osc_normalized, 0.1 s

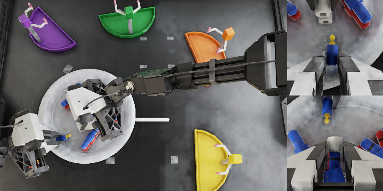R -13 158 40, -27 66 -70, 92 40 2, 18. L -51 218 30, 24 -60 -77, -92 -39 2, 13. Camera -160 2 802, 28 0 -96, 0 -100 0

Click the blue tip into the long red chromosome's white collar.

[-0.001, -0.003, -0.001, 0.002, 0.008, -0.004, 1.00, 0.007, -0.012, -0.007, 0.006, -0.004, 0.002, 1.00]
